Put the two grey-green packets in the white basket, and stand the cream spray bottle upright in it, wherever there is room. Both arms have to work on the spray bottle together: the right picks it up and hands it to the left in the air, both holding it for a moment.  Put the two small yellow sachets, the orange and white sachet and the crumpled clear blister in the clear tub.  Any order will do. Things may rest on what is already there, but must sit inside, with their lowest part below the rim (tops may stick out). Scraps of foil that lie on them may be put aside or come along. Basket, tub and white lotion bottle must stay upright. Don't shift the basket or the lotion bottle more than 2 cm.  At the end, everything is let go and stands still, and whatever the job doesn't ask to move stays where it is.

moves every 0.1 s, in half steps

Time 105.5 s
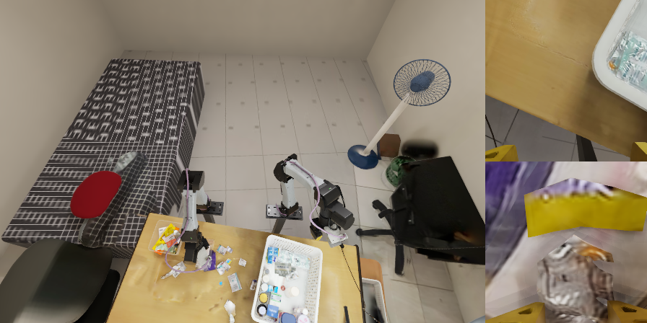C557 R445814314507600494416503445030 L587751314511591460404499473055

R492508491501498504495
R492508493501498504507
R493508496
R493508496
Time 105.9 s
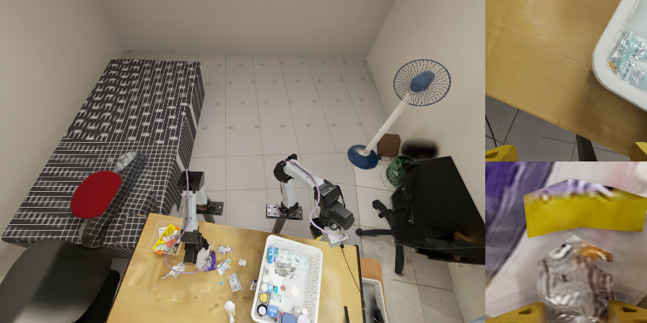C557 R445814313507600495416503445030 L587751314511591460404499473055

R493508496
R493508496
R493508496
R493508496
R493508496
R493508496
R493508496
R493508496
R493508496
R492488497
R492468497
R487440500501502504500
R485414501499504502500
R469406511499518502500
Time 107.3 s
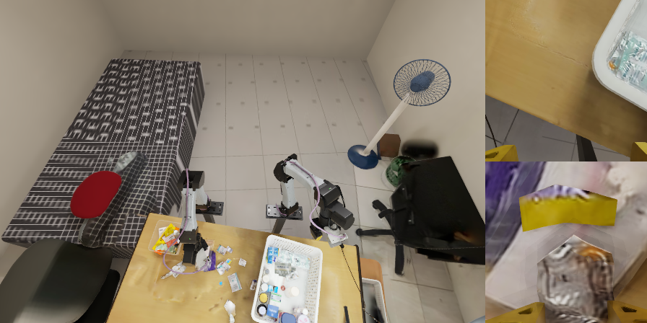C557 R444807311505600493416500446030 L587751314511591460404499473055

R456408525500530500500
R439428538504542499500
R431442542507550498500
R427454543505552497500
